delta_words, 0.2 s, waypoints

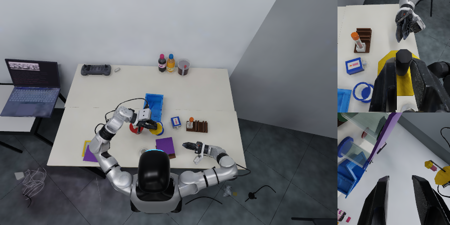R 112 985 332, -96 12 26, -24 -82 -52, 27. L -47 816 368, 84 54 -8, -8 -3 -100, 15. Camera 1129, 2 88 48, 100 -2 0

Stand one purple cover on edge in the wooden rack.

R right 5 down 14 near 13 tipnear 10 cw 7 tipleft 6 open 1 L right 0 tipaway 0 close 15
